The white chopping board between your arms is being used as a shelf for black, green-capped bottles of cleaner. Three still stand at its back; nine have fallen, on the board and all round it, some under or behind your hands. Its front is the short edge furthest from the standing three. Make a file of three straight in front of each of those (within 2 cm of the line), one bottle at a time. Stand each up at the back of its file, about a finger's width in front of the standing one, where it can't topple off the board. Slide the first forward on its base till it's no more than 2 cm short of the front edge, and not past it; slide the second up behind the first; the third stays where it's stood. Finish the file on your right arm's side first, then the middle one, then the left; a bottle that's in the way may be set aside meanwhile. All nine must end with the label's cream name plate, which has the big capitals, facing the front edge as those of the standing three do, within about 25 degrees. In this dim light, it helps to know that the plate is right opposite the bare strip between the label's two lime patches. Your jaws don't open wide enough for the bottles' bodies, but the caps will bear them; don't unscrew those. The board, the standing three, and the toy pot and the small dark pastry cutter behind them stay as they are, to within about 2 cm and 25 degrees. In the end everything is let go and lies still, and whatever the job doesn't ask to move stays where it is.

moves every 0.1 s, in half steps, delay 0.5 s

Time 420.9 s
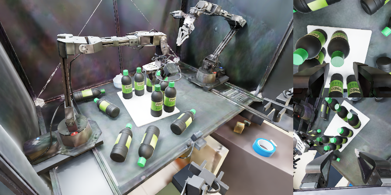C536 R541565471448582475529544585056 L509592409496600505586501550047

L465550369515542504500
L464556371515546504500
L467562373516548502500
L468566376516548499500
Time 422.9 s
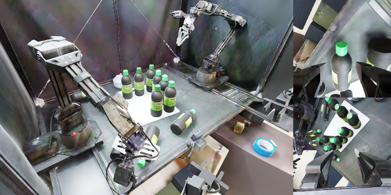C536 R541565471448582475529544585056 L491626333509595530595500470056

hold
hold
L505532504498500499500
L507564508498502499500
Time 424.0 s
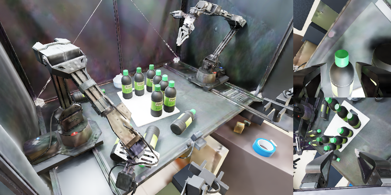C536 R541565471448582475529544585056 L492639335510595530595500469052

L504500505501498498492
L500500503500498500495
L499502502
hold
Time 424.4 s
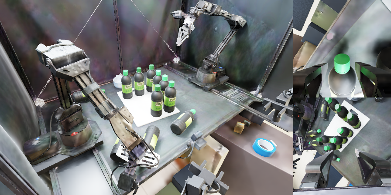C536 R541565471448582475529544585056 L492641336510595530595500469052

hold
L500500500500502500460
L500500500500500500460
L500498500500500500471
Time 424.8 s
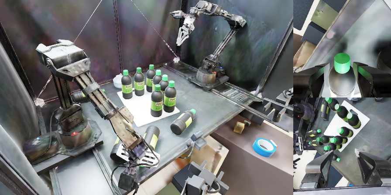C536 R541565471448582475529544585056 L493641337510595530595500470044

L500498500500500500473
L501498498500500500473
L500500500500500500473
L499478494
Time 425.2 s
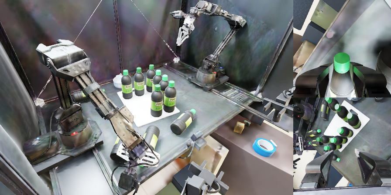C536 R541565471448582475529544585056 L493641337510595530595500470029

L499456492
L496410485494500501490
L501372476491502498490
L507356488490502497490
L510358503490500497490
L525382541490500497490
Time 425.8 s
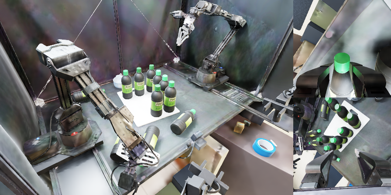C536 R541565471448582475529544585056 L492639337508595531595502470029

L535406576490498497490
L541436598491498496490
L544452605492496494490
L535450581496496495490
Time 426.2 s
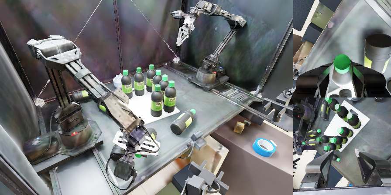C536 R541565471448582475529544585056 L491622336506596527595502469029

L527444560
L513422547488482496490
L505404546476464495490
L496410572472438494490
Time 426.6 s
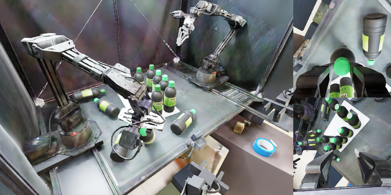C536 R541565471448582475529544585056 L495608348506597522595502468029

L489428592470424493490
L486450606475416494490
L485464611479414494490
L484474615488416496490
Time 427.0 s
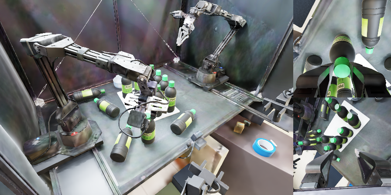C536 R541565471448582475529544585056 L497599361502599516598502478029

L486480616492420497490
L489492622498422499490
L492498624500424500490
L498502626502426501490
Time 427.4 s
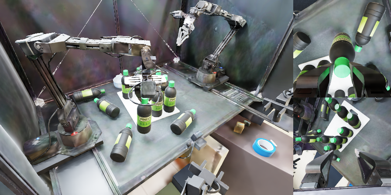C536 R541565471448582475529544585056 L495592376498600502598502521028

L502502628503426500490
L511504633505428496490
L515504634506430492490
L522506634508434489490
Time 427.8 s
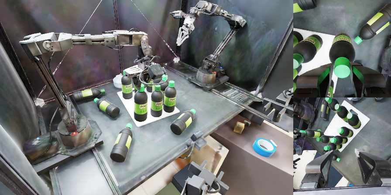C536 R541565471448582475529544585056 L491592397497600497575505566028

L525504634508436486490
L526498606508450486490
L521492583508464489490
L518484546507482490490
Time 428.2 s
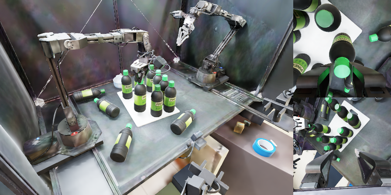C536 R541565471448582475529544585056 L490595419496600495538506592028

L516480522506492492490
L510478510505498494490
L510478507505498494490
L510478507505498494490
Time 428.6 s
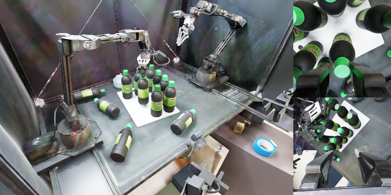C536 R541565471448582475529544585056 L493599441501600497500503600028

L508478509505498494490
L505482506504498495490
L502486504
L502490501
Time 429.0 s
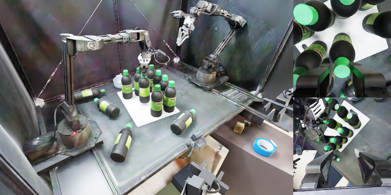C536 R541565471448582475529544585056 L494600442502600498498503600028

L500494500
L498494499
hold
L500496500
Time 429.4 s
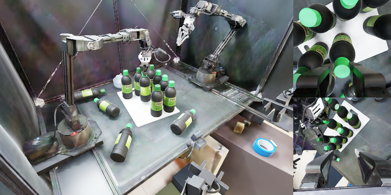C536 R541565471448582475529544585056 L495598443504600499497501600028

L500496500
hold
hold
hold
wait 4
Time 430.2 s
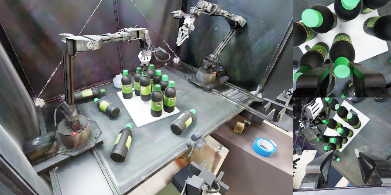C536 R541565471448582475529544585056 L495597443504600499497501600028

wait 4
L503516512502496507490
L506530525502490514490
L507540520500494513490
L506548509498498509490
L508534503
L504528498
L502522494
L500522493496502505490
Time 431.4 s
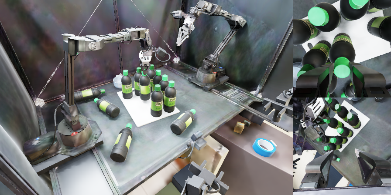C536 R541565471448582475529544585056 L494599446501600501493499600028

L507520480496502505490
L514516471
L523512452
L527506443
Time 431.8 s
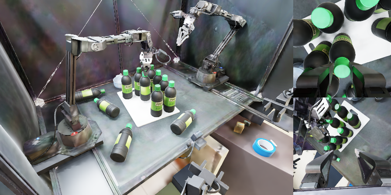C536 R541565471448582475529544585056 L495601448501600502492498600028

L529500437
L533500432
L527500443
L521500451
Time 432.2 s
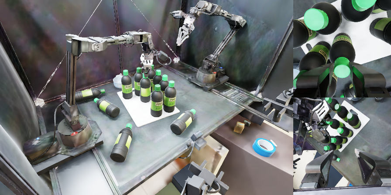C536 R541565471448582475529544585056 L497603444499600501491499600028

L510500470499530502490
L504498485500558500490
L500500493500582500490
L500500493500592500490
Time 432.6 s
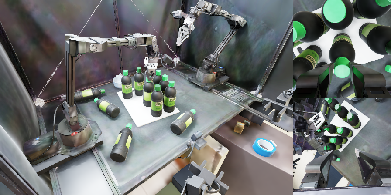C536 R541565471448582475529544585056 L502603435498600501492499600028

L499500492502596501490
L499498492502598501490
L499498492502588501490
L498500493500574500490
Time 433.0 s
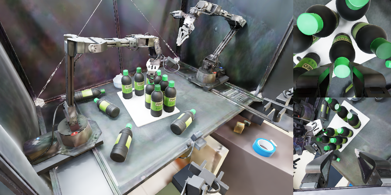C536 R541565471448582475529544585056 L504603431499600501522499598028

L498500493500542500490
L499500494500516500490
L496500495
L496500495
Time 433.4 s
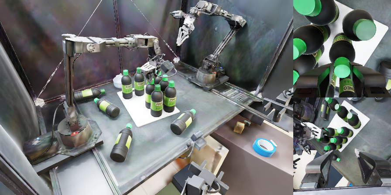C536 R541565471448582475529544585056 L504603430500600502574498567028

L499500494
L499502494
L499500494
hold
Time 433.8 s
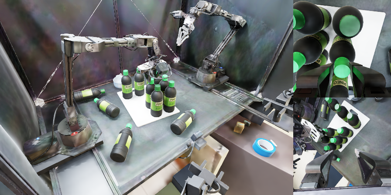C536 R541565471448582475529544585056 L503603430501600503584498554028

hold
hold
hold
L500500497500502500518
L500502500500502500518
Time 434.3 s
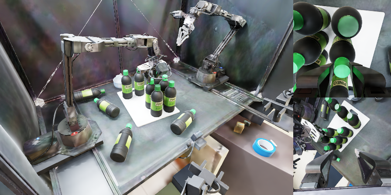C536 R541565471448582475529544585056 L503603430501600503585498553028

L500502500500500500515
L502508501
L500512500
L502510501
L502508501
L500488500
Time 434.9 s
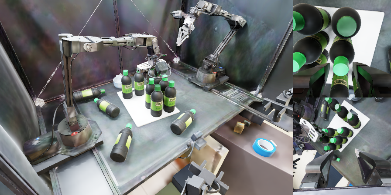C536 R541565471448582475529544585056 L503602430502600503585497552044

L501464498
L519438492504488498500
L539422481509478494500
L569438464517456488508
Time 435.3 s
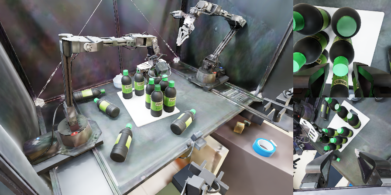C536 R541565471448582475529544585056 L503602430502600503585497552045

L593460452520440483508
L611492445521426476508
L616508444520418470505
L614528450514414465500
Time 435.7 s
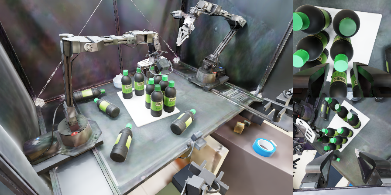C536 R541565471448582475529544585056 L505596429501600504583497556045

L612538454507412460500
L599552464500410460500
L590562470495406459500
L582572477490406460500
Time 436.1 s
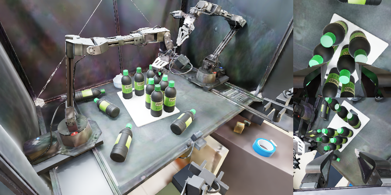C536 R541565471448582475529544585056 L523592418507598518545481587055

L578578479486408462500
L575586486484418468500
L573588492484430471500
L556568502490456480500
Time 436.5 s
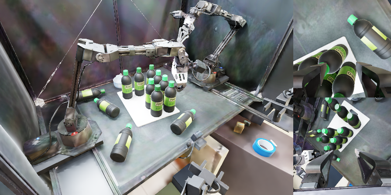C536 R541565471448582475529544585056 L538601411515596524491477597056

L541552508497476488500
L524518511502490491500
L516496509502496494500
L511484508502500494500
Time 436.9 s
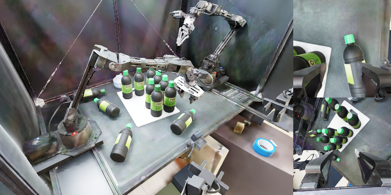C536 R541565471448582475529544585056 L551618407519595525436493576056

L508484506
L507482508
L506484509
L505484506
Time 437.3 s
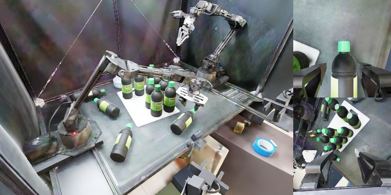C536 R541565471448582475529544585056 L556629407520595524424500565056

L504486505
L504488505
L502490504
L502490504
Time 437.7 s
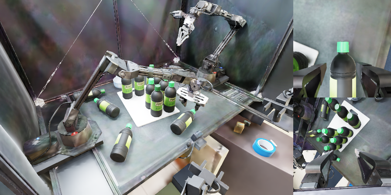C536 R541565471448582475529544585056 L557629406521595524424500565056

L500494500
L500496500
L500496500
hold
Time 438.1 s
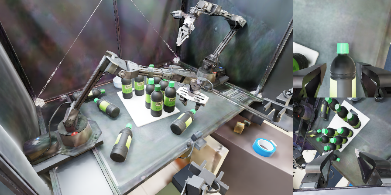C536 R541565471448582475529544585056 L557628407522595524424500565056

hold
hold
hold
hold
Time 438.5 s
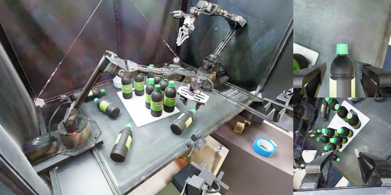C536 R541565471448582475529544585056 L558627407523594525424501565056

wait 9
L507532510
L517562520
L519582524502500501495
L515588526500500503495
L510560517
L502536511
L499518504
L498518503
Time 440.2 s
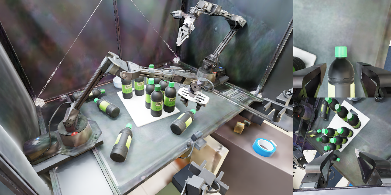C536 R541565471448582475529544585056 L560633409523594525424501566055

L498518503500500503492
L497518500500500503492
L498514503500500503495
L500508500
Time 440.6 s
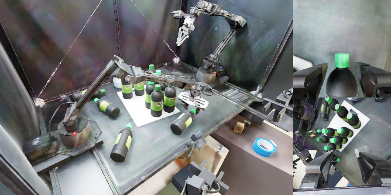C536 R541565471448582475529544585056 L561638411524594525424502565052

L500504500
hold
L499502502500500500460
L499502502500500500460
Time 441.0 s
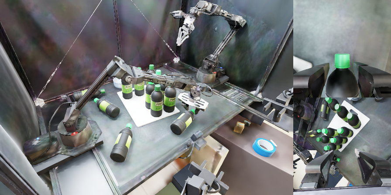C536 R541565471448582475529544585056 L561640411523594525424501565045

L498502499500500500471
L499500502500500500472
L500498503500500500473
L499500502500500500473
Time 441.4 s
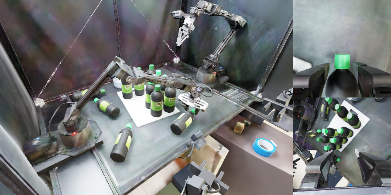C536 R541565471448582475529544585056 L561640411522594525424501565030

L496486499496500502490
L494472498494500505490
L488438486487500510490
L487408478482500514490
L479386464478500516490
L469378454475498516490
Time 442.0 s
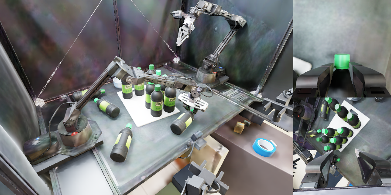C536 R541565471448582475529544585056 L561640411522594525425501566029

L459380442472498517490
L451382431472500517490
L444394418474502515490
L440406410475502514490
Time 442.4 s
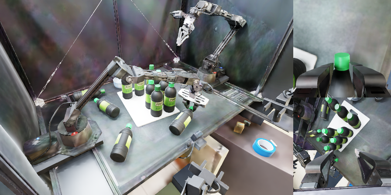C536 R541565471448582475529544585056 L558632409514598517425499566029

L438424406478502513490
L436442405479502514490
L442458414480502513490
L447466421482502511490
